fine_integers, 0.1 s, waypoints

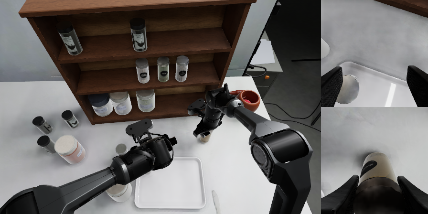R 380 -206 67, -1 0 -100, 57 -82 0, 42. L 287 22 166, 55 1 -83, 26 -95 16, 74. Camera 9 -3 778, 58 -2 -81, -6 -100 -2
38008,-20592,6654,29992,9327,-177,4218,28689,2183,16622,29035,4560,8737,7351

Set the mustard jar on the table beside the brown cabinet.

38021,-20384,6840,29920,9469,1,0,27116,3174,15373,29390,4569,8365,7402
